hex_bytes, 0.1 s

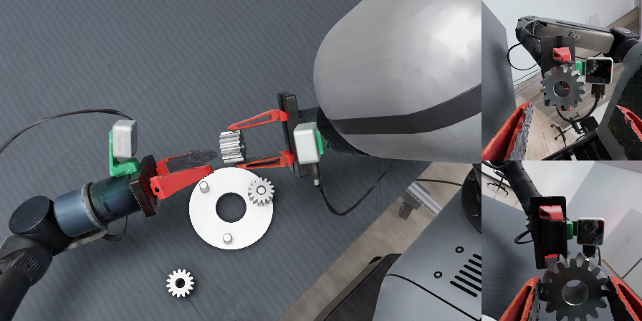R -1 613 221, -97 -3 -25, -19 -53 83, 42. L -51 616 195, 93 -19 32, 2 -83 -56, 62. Camera 805, 0 95 31, 100 0 0

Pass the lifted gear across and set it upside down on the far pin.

7D77F980383F79981DB127CA7FB7DC86B7AC81C506
